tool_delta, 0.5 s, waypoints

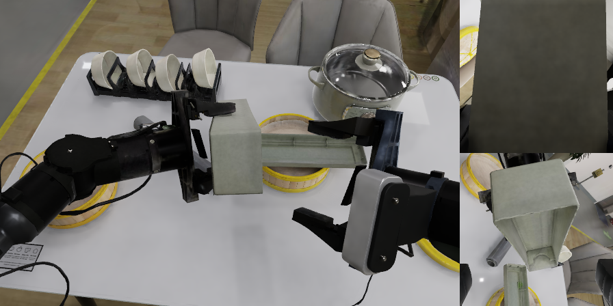R 95 320 204, -71 43 55, 9 -73 68, 89. L -4 395 311, 88 25 40, -6 -78 62, 78. Camera 734, 0 81 59, 100 0 0

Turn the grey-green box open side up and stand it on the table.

R524499498506505487500 L489504501499496500459
